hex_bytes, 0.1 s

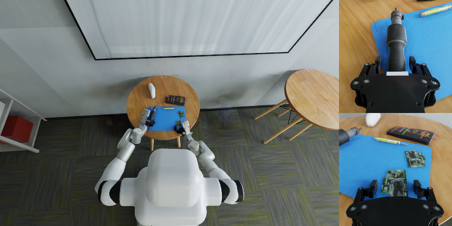R 105 1205 490, -31 49 82, 94 0 35, 64. L -126 1191 527, 22 67 71, 95 0 -30, 50. Camera 1220, 2 90 44, 100 -2 0

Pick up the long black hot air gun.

8058047FB80080080015280B8027FF800800800C02
